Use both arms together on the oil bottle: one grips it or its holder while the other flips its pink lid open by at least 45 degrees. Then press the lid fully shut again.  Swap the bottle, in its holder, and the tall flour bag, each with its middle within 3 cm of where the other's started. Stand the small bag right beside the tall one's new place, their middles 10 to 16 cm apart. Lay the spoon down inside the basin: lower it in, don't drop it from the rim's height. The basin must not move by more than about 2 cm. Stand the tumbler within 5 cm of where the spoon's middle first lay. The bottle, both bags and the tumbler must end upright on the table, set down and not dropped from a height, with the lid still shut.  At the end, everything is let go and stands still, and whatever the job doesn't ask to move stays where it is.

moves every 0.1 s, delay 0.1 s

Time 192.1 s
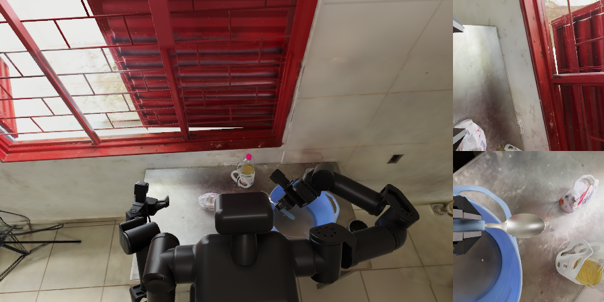C556 R555789366470595513567511573015e633719321 L419778379516558580598501479107e436775266

R534499497
R535502498499500500490
R532509497498500500490
R530514498
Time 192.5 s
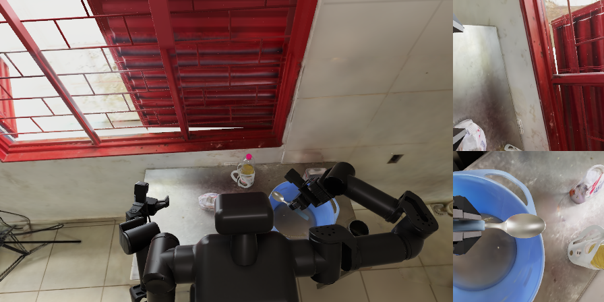C556 R570790366470595511568513573015e638712312 L419778379516558580598501479107e436775266

R523523496
R519528496498500499490
R511533495
R505534498
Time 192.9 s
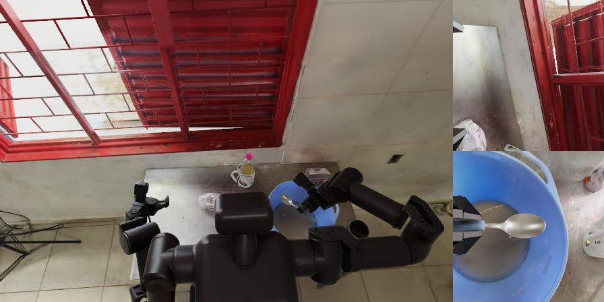C556 R579801367472595510568512572015e639710309 L419778379516558580598501479107e436775266

R501535496
R500535497
R499535497
R499535497
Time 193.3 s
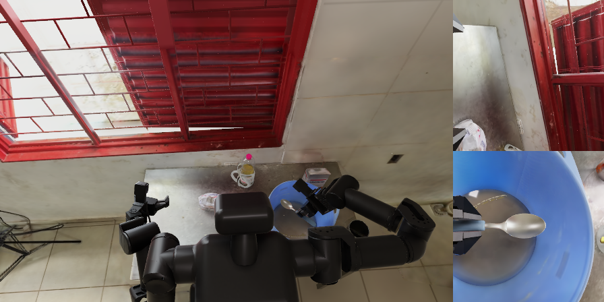C556 R580815366472595510568512572015e637716310 L419778379516558580598501479107e436775266

R500536497
R500535497
R498521497
R498517498e497514498
